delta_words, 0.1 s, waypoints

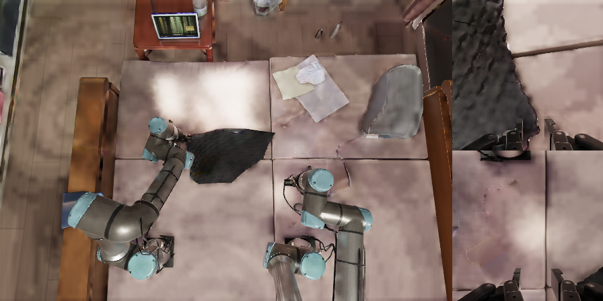R 320 1134 41, 0 100 0, -100 0 0, 40. L -206 1374 279, 25 97 -3, -96 25 11, 29. Camera 1387, 1 99 16, 100 -1 0

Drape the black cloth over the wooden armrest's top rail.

R right 0 tipaway 0 close 1 L down 6 tipaway 0 open 1
